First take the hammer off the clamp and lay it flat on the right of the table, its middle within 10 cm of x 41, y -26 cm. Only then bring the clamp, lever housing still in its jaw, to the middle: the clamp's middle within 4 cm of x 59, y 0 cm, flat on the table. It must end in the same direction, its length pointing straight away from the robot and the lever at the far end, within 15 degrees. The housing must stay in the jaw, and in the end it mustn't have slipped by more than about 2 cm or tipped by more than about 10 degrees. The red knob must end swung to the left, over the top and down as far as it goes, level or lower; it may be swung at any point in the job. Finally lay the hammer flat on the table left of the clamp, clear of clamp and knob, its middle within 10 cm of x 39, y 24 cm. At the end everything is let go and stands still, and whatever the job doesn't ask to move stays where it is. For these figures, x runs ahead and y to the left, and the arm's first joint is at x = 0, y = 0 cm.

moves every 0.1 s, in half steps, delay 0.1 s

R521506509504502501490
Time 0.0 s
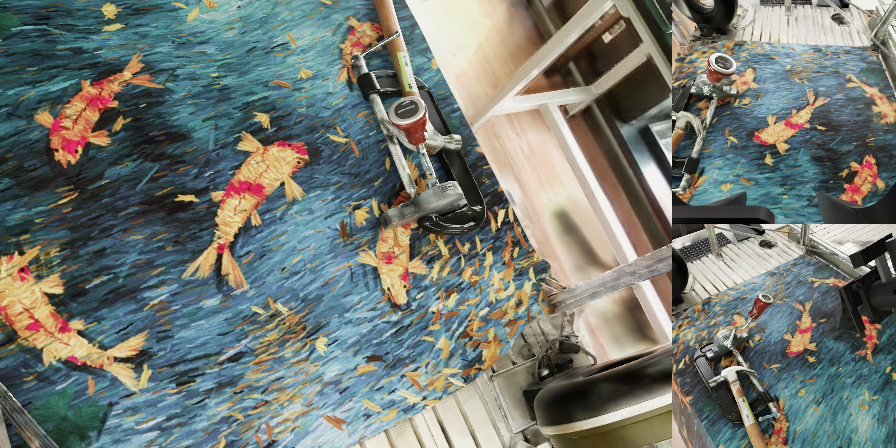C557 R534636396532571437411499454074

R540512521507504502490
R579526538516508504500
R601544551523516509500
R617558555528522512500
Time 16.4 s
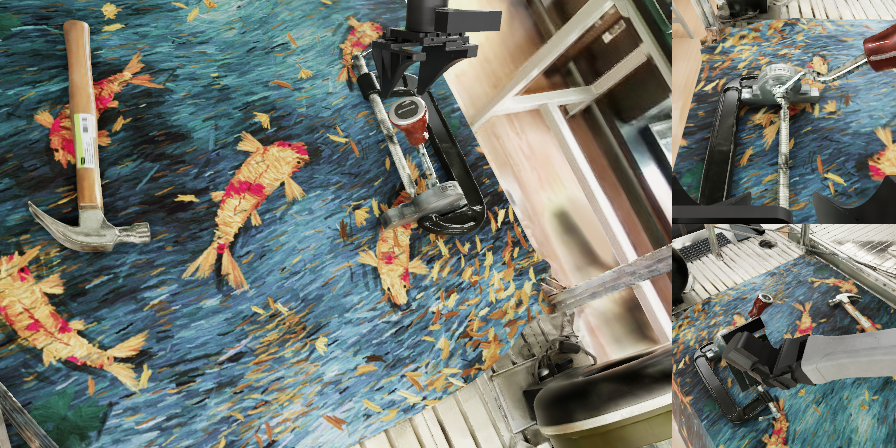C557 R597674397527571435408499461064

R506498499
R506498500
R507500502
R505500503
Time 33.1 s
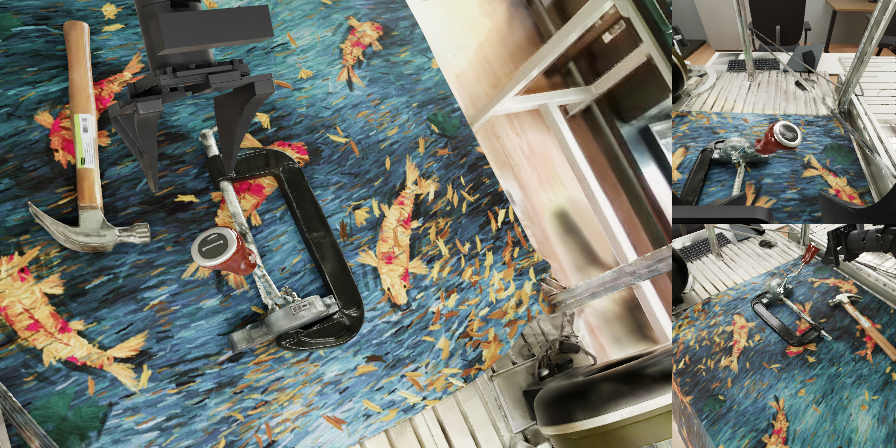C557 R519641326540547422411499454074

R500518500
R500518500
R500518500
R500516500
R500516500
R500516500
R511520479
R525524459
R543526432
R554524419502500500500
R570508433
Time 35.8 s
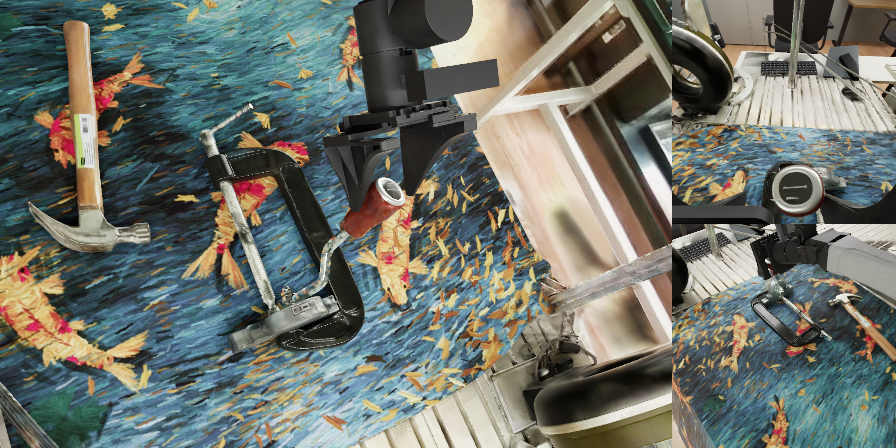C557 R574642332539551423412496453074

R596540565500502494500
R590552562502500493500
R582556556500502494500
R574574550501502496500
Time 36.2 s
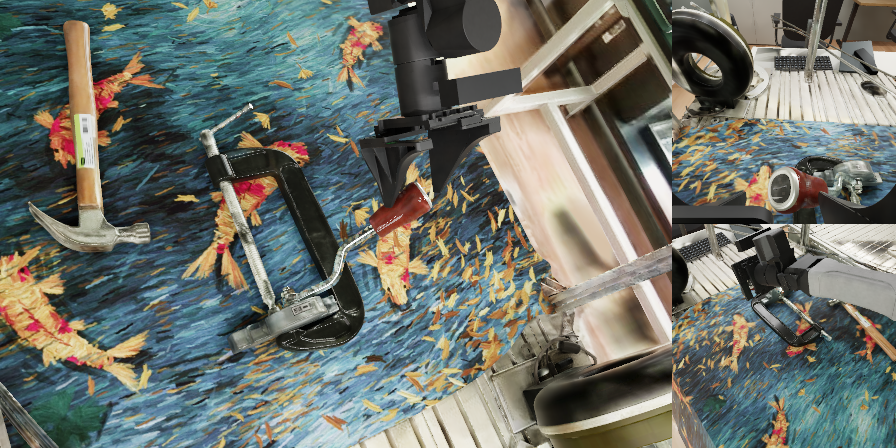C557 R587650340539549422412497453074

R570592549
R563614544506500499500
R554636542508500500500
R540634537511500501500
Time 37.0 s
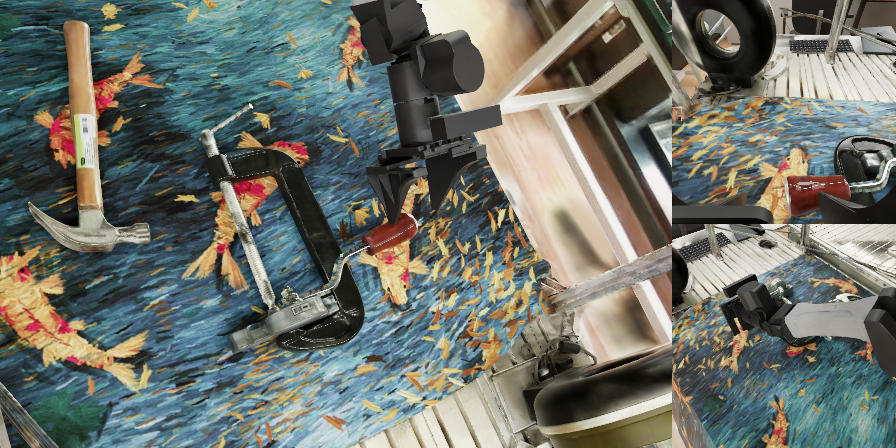C557 R599675346541547422412499453074

R502578518505502503500
R502564518505502503500
R502550518505502503500
R502536516
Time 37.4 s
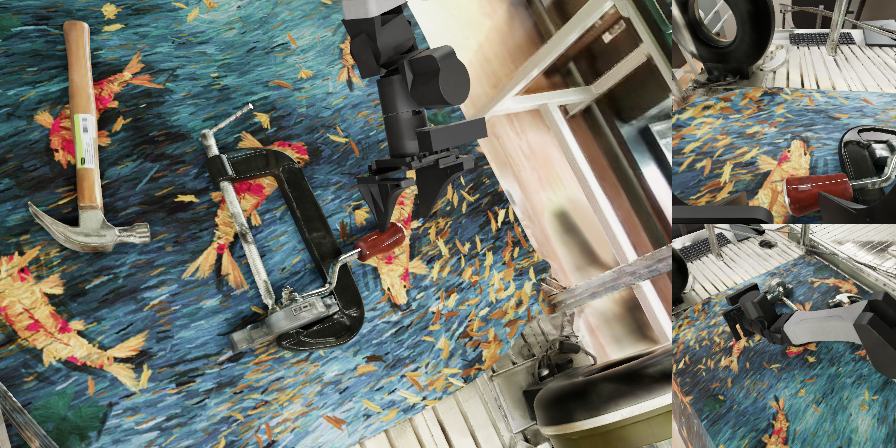C557 R599681346541548422412499453074

R504528516
R504528516
R504528516
R505522513
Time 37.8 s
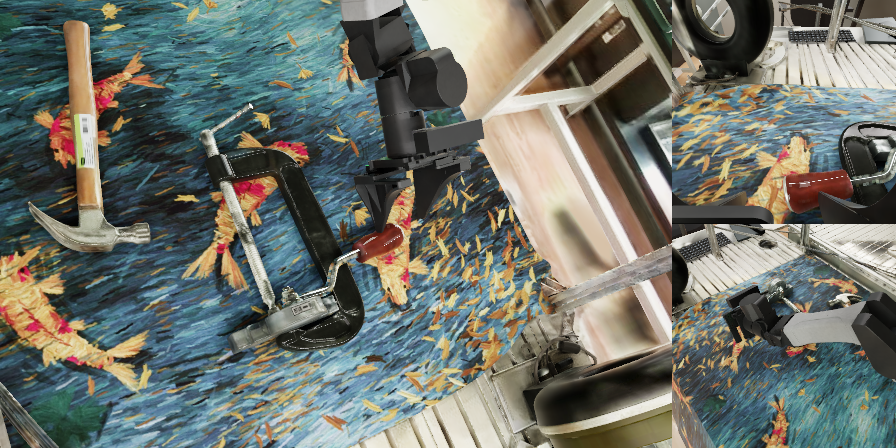C557 R599683347540548422411499454074

R504516507
R501512504
R501508504
R501508504
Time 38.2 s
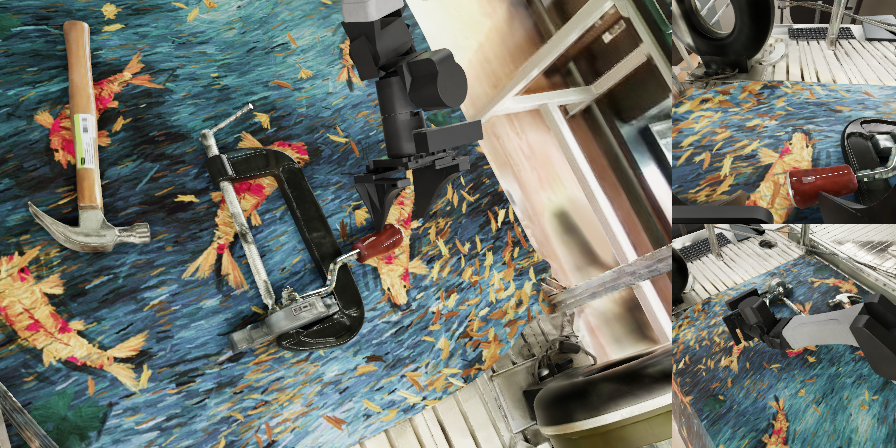C557 R599684348540548422411499454074

R500508502
R500508502
R500508502
R499508502
R499508502
R499508502
R499508502
R499508502
R499506502
R500506502
R499506502
R500506502
R502480500498498499500
R503452497493498496500
R493400498485500491500
R483350496479500489500
R433336504490506492500
R391308502496510491500
R360310500502514491490
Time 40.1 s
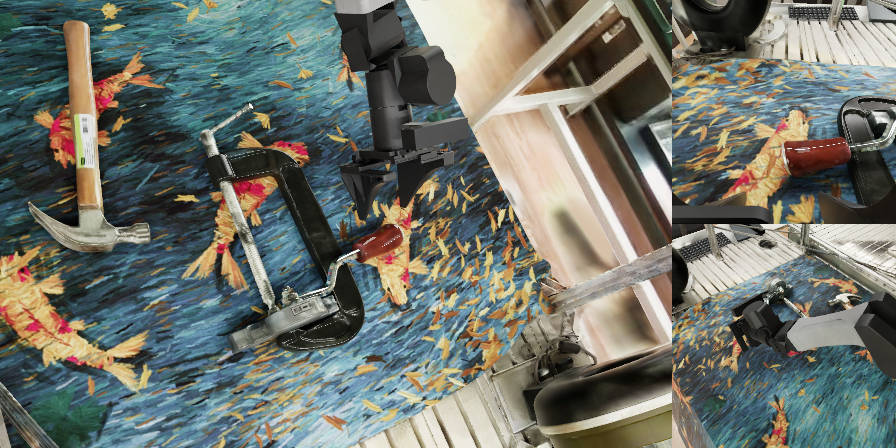C557 R591684356537558428412498453074

R337338491507516494490
R333374498514516499500
R340396511517512502500
R348402517516510500500
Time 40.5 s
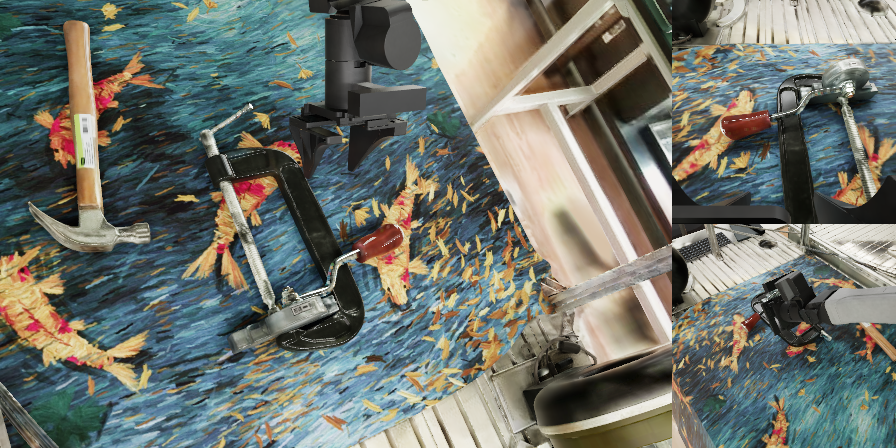C557 R561676360525574437407500463064

R349396515515508501500
R344394512511508501500
R343396508509506504500
R344398502508504506500
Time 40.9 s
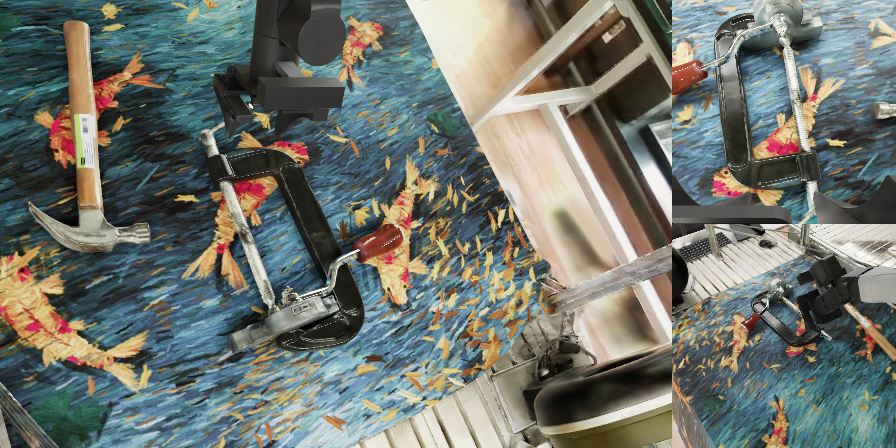C557 R534676369515589458404504473064

R346398495504502507500
R347404474493498506500
R343422467489496507500
R358444459483492506500
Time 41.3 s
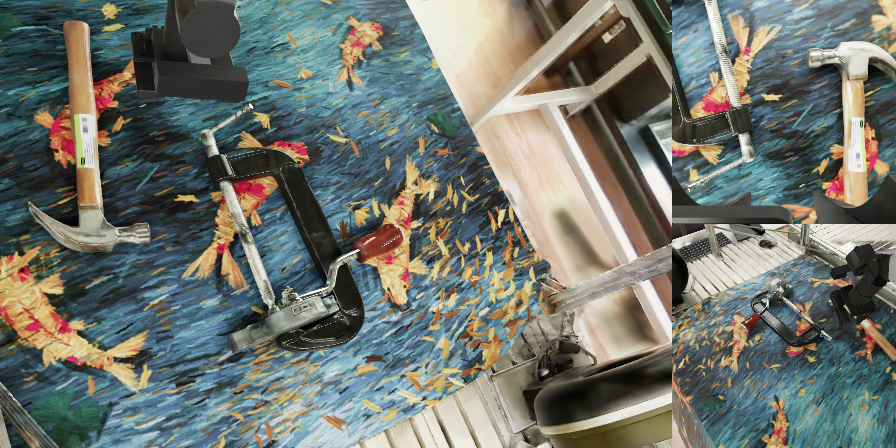C557 R508673374510596474402505480064

R377466452481490505500
R410474454479488505500
R433470453478488503500
R459456459477488506500
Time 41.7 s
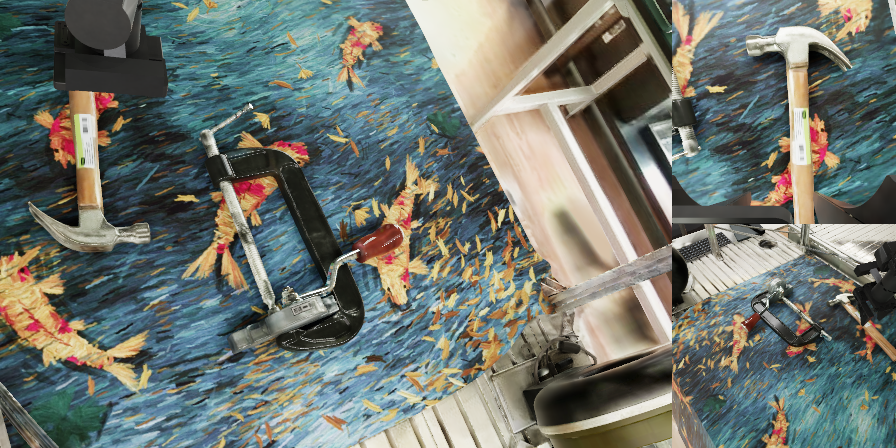C557 R493677372510596475402505480064

R472450464479490505500
R481446464479492505500
R481446464479494505500
R479446464479496505500
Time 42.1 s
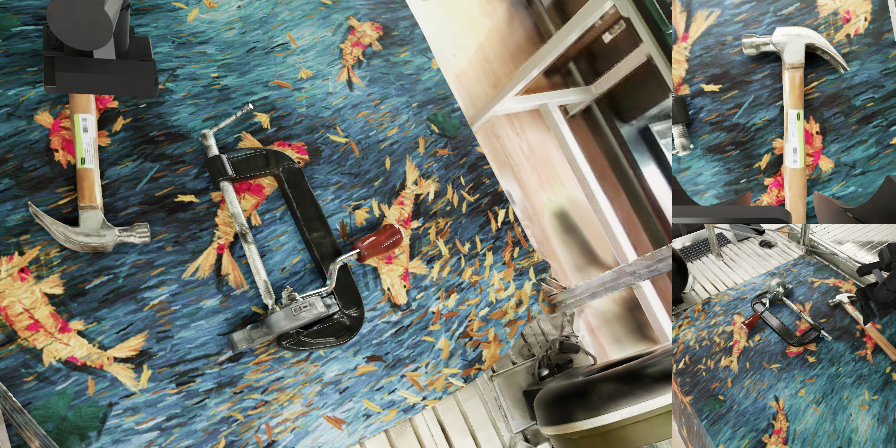C557 R492678372512596475403506478064

R479446464479496507500
R482448467479498505500
R485456475483498504500
R491464488489500505500
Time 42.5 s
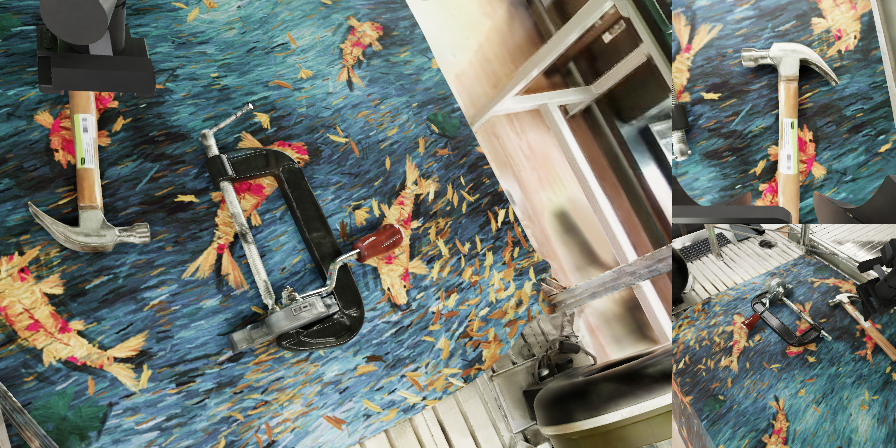C557 R490675369511595470403503476064

R494468493490500502500
R497474497494500501500
R498486499
hold
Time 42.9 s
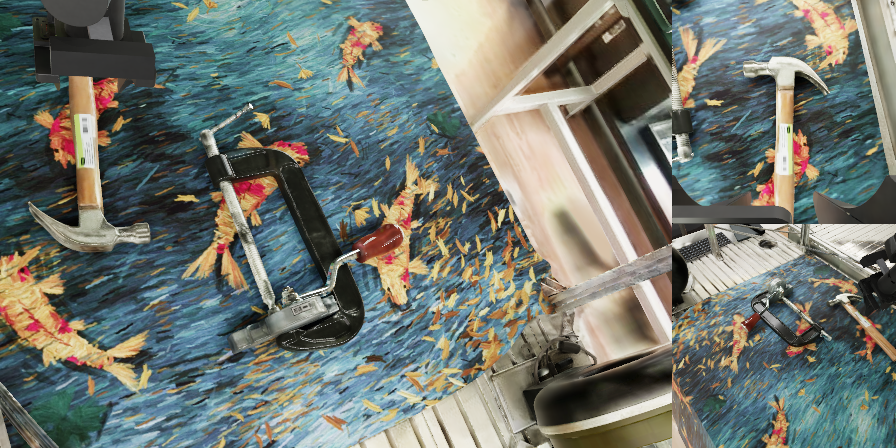C557 R489670367510593465403501475064

R500506506
R500508506
R500508506
R501506504
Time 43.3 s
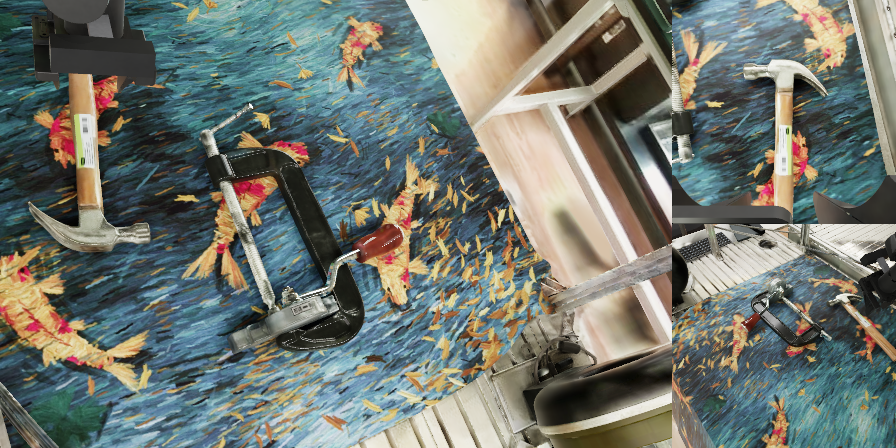C557 R489670367510593465403501475064

R501506504
R500506502
R500506502
R500506502
R500506502
R504528491500502500500
R507550478
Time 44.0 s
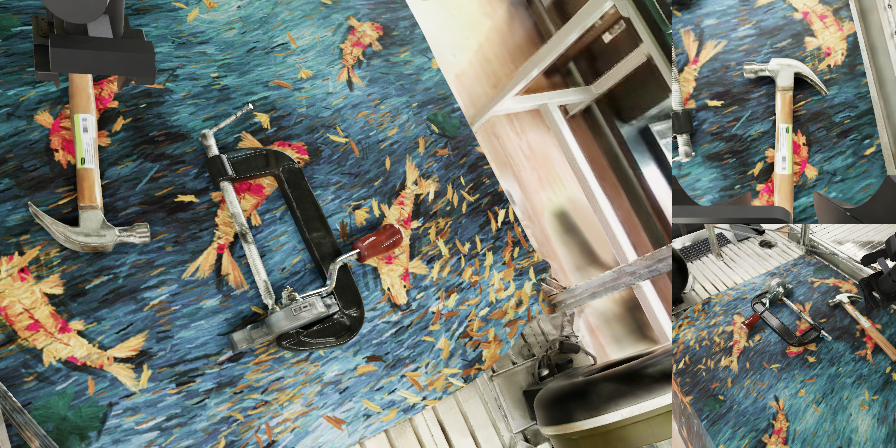C557 R489670367510593465403501475064

R511576470
R517606475508502500500
R517612484512502499500
R519604493512502499500
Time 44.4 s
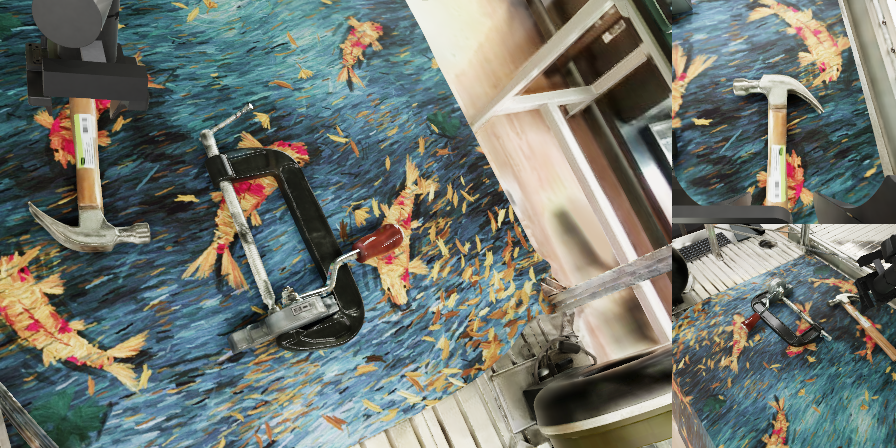C557 R488679359509591460403500476064

R520590499512500499500
R521582501510500500500
R520566507510500500500
R520552514510500500500
